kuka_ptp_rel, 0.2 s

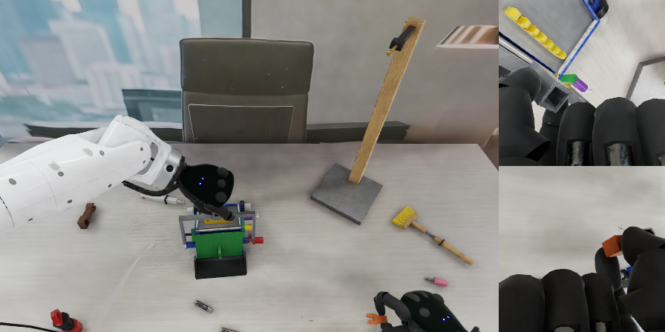R joints -132 -34 83 -96 -45 -19 -28, 284 -283 43, 5 71 -70, -100 6 -1, 11, tips -11 -137 188, -4 -152 186, -19 -117 104, -8 -115 99, 5 -116 88. L joints 25 -57 -6 -67 99 -46 42, 480 48 134, -2 0 -100, 10 -99 0, 17, tips -13 143 197, -10 163 190, -13 122 113, 1 121 103, 13 122 90. Camera 90 -16 695, 69 -1 -73, -2 -100 0

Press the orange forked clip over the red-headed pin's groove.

R: PTP_REL {A1 -0.32, A2 0.21, A3 0.27, A4 -0.26, A5 0.14, A6 0.02, A7 0.09}
R: GRIP(0.0)
L: GRIP(0.0)
